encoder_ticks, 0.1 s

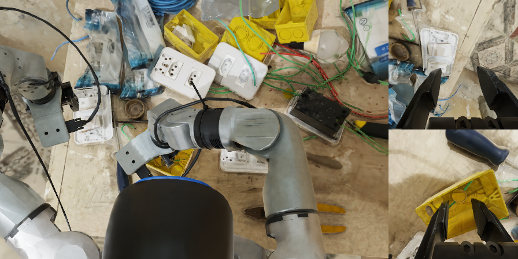R joints -96 -8 102 16 38 29 47, 223 68 35, -12 13 -98, 77 64 -1, 32. L joints -100 70 -116 35 17 -66 -41, 280 260 93, -1 0 -100, -35 94 0, 50. Camera 17 -15 883, 30 2 -95, 7 -100 0
958,1956,3208,2230,2481,2383,2578,32,909,2841,730,2446,2245,1295,1585,50

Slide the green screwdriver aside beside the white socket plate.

957,1955,3209,2227,2479,2383,2578,39,909,2841,730,2446,2245,1295,1585,50
